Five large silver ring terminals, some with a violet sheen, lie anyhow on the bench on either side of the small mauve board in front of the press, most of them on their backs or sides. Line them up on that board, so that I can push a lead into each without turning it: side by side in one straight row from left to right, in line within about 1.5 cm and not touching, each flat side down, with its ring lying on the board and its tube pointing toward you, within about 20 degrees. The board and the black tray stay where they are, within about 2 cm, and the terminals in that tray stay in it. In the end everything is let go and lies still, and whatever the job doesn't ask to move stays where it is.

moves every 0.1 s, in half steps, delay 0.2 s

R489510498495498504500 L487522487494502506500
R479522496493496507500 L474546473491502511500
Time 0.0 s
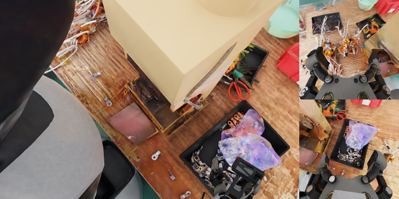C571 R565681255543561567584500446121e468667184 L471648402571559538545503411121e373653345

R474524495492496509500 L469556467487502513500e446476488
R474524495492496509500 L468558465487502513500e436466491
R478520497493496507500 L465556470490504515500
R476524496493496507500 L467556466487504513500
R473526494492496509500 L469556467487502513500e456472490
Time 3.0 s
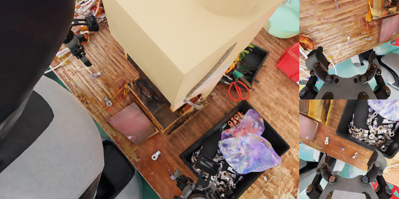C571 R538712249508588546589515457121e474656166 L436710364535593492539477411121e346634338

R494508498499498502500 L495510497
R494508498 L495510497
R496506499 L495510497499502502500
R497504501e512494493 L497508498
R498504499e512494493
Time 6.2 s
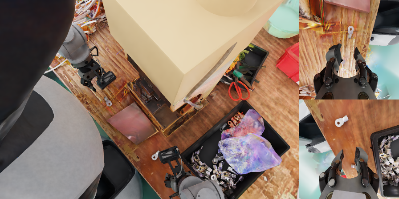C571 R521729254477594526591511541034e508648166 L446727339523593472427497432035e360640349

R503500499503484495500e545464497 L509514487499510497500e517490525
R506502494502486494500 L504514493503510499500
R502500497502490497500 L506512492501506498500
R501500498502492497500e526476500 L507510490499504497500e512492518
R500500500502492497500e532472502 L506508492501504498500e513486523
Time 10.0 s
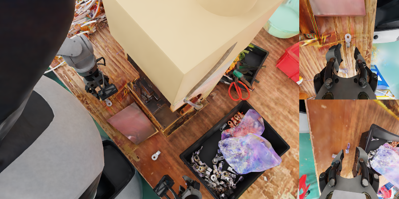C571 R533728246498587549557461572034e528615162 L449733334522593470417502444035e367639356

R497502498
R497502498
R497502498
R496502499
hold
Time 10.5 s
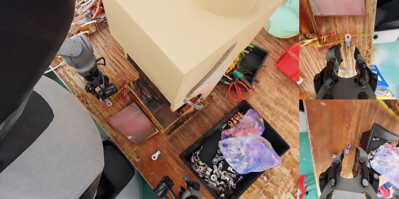C571 R533730245499587549556460572034e527617162 L449733334522593470417502444035e367639356

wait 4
R499508504500502500500 L502510497500502500500
R501516510500504500500 L503518495500504500500
R502518516503506499495 L504524493497504501494
R503520517503504499495 L504524493499502502494e519504510
R503518514502502501492 L504522493500500500491e519498515
R504512515503502499495 L502516494500502500494
R505508511 L500512500
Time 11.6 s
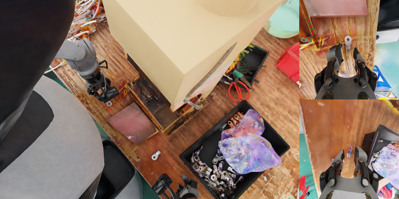C571 R532734247500587549558460571029e523623161 L450738333522593469416502445029e369641356

R503506507 L502508497
R504504505 L501506498
R503502502 L501504498e510490514
R504500501500502500486 L501502498499500502488e511488517
R504498501500500500486 L496502502499500502488
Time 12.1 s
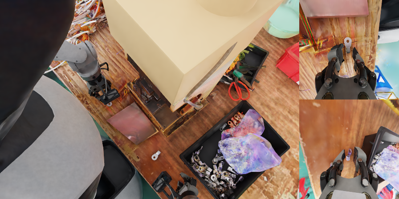C571 R532736249500587550558459570026e521627161 L451740332522593469416502446025e371641357

R503498502500500500480 L498502503500500500480
R504498501500500500486 L496502502502500501486
R504500501 L499500502502500501489
R504498501 L499500502500500500489e507488512
R502494501 L499496502500500500489e507486514
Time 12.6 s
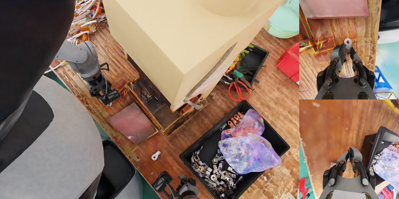C571 R532736249500587550558460570001e521627161 L451740332521593469416502446012e372640359

R500490500 L499492502
R500480500 L501478498
R498470499 L502468497
R498464499 L504462501
R499464497 L506460499
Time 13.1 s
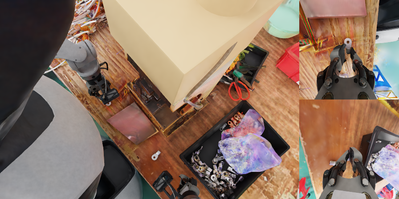C571 R533733249500586550559459570001e523625161 L450738332521593469416501446012e372637360

R499480497 L504474501
R499494497 L504490501e503488509
L503496499
L502498497
L502498497
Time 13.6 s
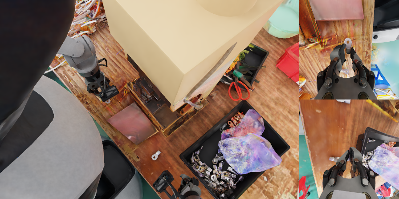C571 R533727249500587550558459570001e526618161 L450732333521593470416501446012e371634362

L502498497
hold
hold
hold
hold
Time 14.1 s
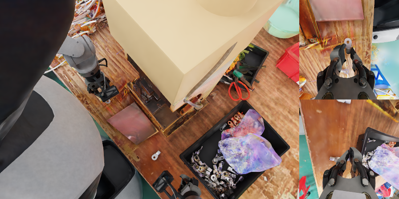C571 R533728249500587550558460570001e526618161 L450732332521593469416502446012e372634362

hold
L502492494499490502507
L506486487499480502500
L509484482498472503500
L510486481495466504500
L513488477496464502500
L511490476496464502500
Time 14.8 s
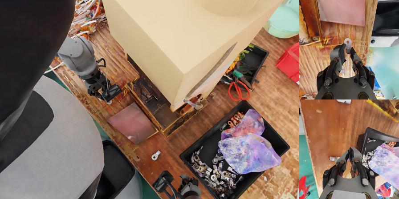C571 R533727249500587550558460570001e526618161 L452729329525593472427499432012e370634362

L512492472493466503500
L512492472493466503500
L513492473493466500500
L513492473493466500500
L512494474492464502500
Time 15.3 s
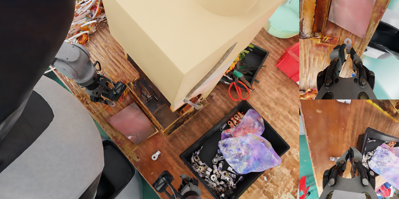C571 R533727249500587550558460570001e526618161 L455727324530593478451495413012e369636360

L512494472490464501500
L512496472491466499500
L513496473489466498500
L514496471489464498500
L513496473489464498500
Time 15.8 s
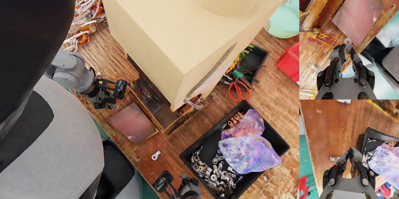C571 R533727249500587550558460570001e526618161 L458726316537591483486488402012e367640355

L513496470488466497500
L512500474488466497500e488530461
L513500473487466498500e487530455
L513502473487464498500
L513502473486464496500
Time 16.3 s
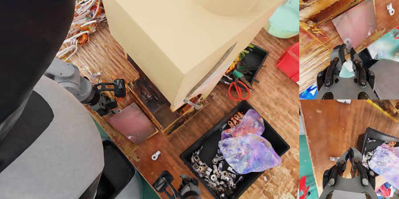C571 R533727249500587550558460570001e526618161 L462725310544589489518479404012e365646348

L512506472486466496500
L512512474486466496500
L511514476483466496500
L507520478485470497500
L508524481488472497500e487522429
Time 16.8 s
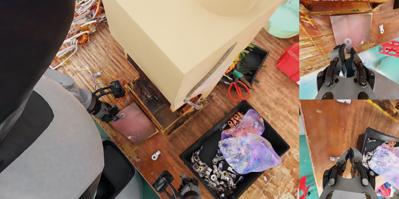C571 R533727249500587550558460570001e526618161 L467726303551586493546466418012e362652336

L504530486491480499500e492518437
L501534491494486498500
L500528500498494499500
L498522499
L502514501
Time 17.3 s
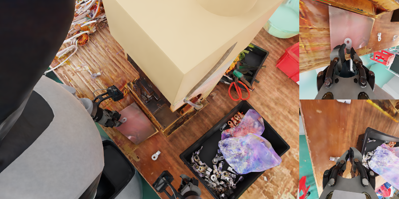C571 R533727249500587550558460570001e526618161 L470732299554584496559459430012e360657323

L502510501
L502504501500498500514
L502502501500498500506
hold
hold
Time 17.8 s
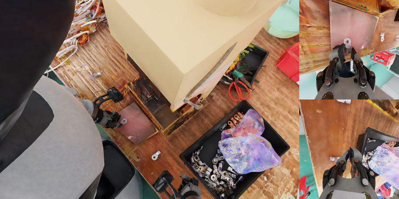C571 R533727249500587550558460570001e526618161 L469735299554584496559459431016e361657322

hold
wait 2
L500498500500500500504
L500496500
L497494501
L494492501
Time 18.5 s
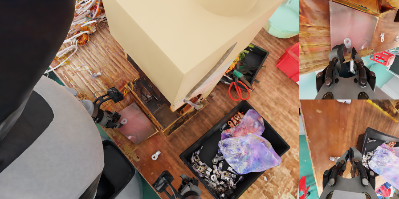C571 R533727249500587550558460570001e526618161 L470735299554584496560459431020e361657321

L489486502e487492491
L487480501e484490492
L486474500
L483470503
L486470503500502500510
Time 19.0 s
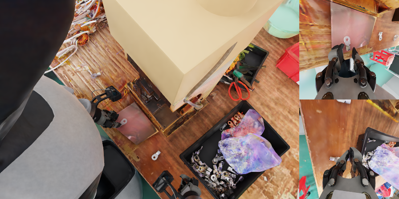C571 R533727249500587550558460570001e526618161 L468731299554584496560459431022e358656320

L492470502500502500510
L494476501500500500515e489494491
L494482501500500500510e490496486
L497492498500498500506
L500496500
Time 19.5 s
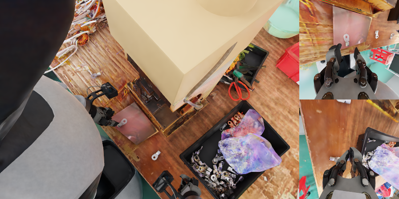C571 R533727249500587550558460570001e526618161 L465725300554584496559459431037e355653322

hold
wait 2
R500500500499522512507 L487494523499506504500
R500500500498544525500 L473490544499514512500
R498500499499552531500 L469492568503518514500
R499500502501558534500 L471494572502518511500
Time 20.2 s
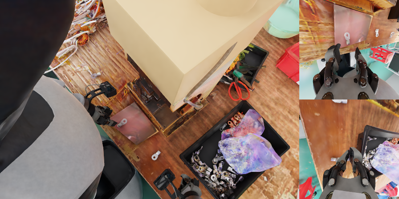C571 R533728249500587549569464563002e526618161 L463723301551586493559460430040e354651323

R497502501501552532500 L475496567502516511500
R500502500500542526500 L473498566501518513500
R499502497499536523500 L469500568501520513500
R501500498498532518500 L470500571503516514500e503476538
R486494514501524513500 L471502569501518513500e507480533
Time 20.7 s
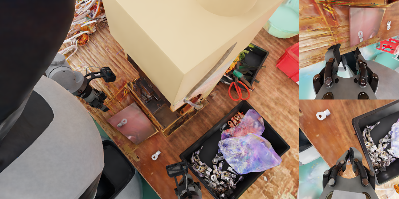C571 R533727249498587550596488524002e525619161 L454722316539591485550465420040e354644338

R467486531507516512500 L470502571498522513500
R465484532507512512500 L473504566501518513500
R461488537507516514500 L479502565499516512500
R452488547509520518500 L474504564497520512500
R455488547509518516500 L479504565498516511500
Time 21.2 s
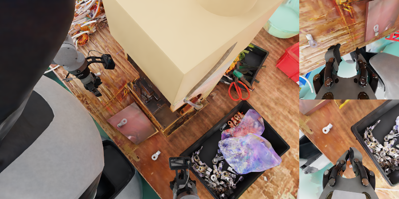C571 R528725254498586552600500505002e523622160 L445723332524594477538469413040e356639347

R454490548508518517500e456556495 L481506562498516511500
R449490552508522520500e449564497 L481508562495522511500
R454490551511520517500 L484508557495518511500
R451492549509518518500 L487512552493516510500
R447494551508520520500 L486516551493518510500e539498531
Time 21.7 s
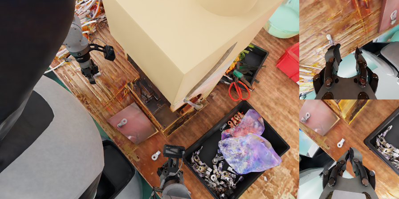C571 R516723265495582557598515488002e514634159 L438724347509595470524469408040e362638353

R454492548509518518500 L488514547494514508500e537492532
R452492550508518520500 L490518537497512508500
R449496552507520522500 L495526523496510507500
R451496549508516520500 L499526512495508504500
R452498547508516520500 L500514507498522496495e518486519
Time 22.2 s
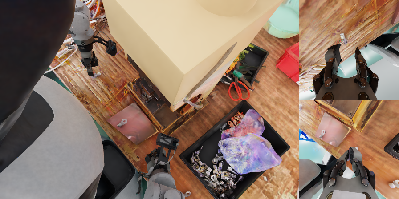C571 R505722276492577563591532473002e504646162 L435728357498593464513465407040e370639358

R450500551507520522500 L501504503499536487495e511474524
R452500547507516519500e443542525 L496498507501532488500
R454502548508516520500e441540528 L496500507499544483500
R450508551508518524500 L498500503497562476500
R451508544504516522500 L498500503497554479500
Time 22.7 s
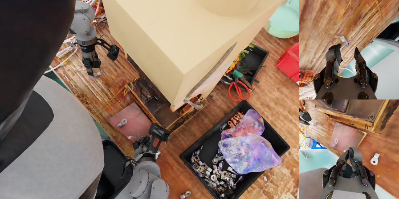C571 R493722287489571569579548462002e492656168 L434731359496593463486463408036e374637361

R453514546506516521500 L498500503498560477500e504486512
R452522550507516522500 L498500503498576470500e537402568
R463518533504510515500 L495498504499550480500
R480518523503506509500 L483496511498568477500e556384568
R485528519503504507500 L477496513498590470500e555402551
